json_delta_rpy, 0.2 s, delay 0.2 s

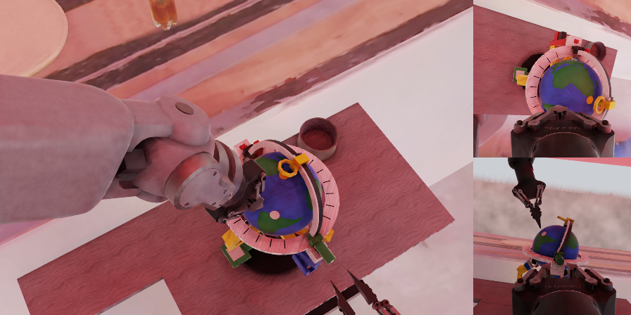R 304 -98 122, 75 67 0, 66 -74 13, 27. L 381 47 182, 24 -31 -92, 74 -55 38, 0. Camera 99 29 882, 45 8 -89, 18 -98 0

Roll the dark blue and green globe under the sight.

{"right": {"grip": 0.28}, "left": {"position": {"x": 2.9, "y": -2.3, "z": -5.0}}}
